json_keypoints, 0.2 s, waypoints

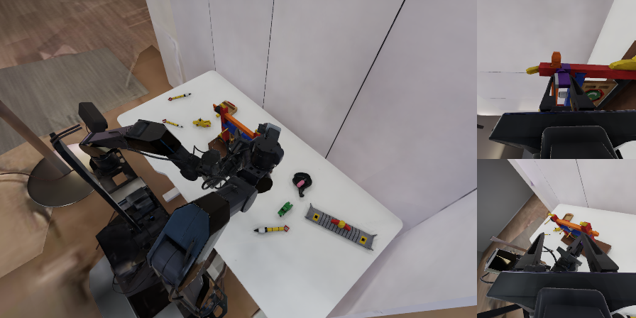R 359 -127 331, 53 81 -24, 64 -58 -51, 70. L 408 -91 207, 100 9 1, 2 -4 -100, 26. Camera 30 -471 900, 37 43 -82, 76 -65 0
{"right": {"points": [295.2, -224.5, 359.8, 330.8, -101.6, 353.5, 387.9, -153.2, 307.5]}, "left": {"points": [288.6, -101.8, 205.4, 408.4, -91.7, 184.0, 407.7, -89.8, 229.6]}}

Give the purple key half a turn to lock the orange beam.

{"right": {"points": [295.7, -224.6, 360.2, 331.2, -101.7, 354.3, 387.6, -152.8, 307.3]}, "left": {"points": [288.6, -102.7, 206.7, 408.7, -97.2, 187.6, 407.2, -83.8, 226.2]}}
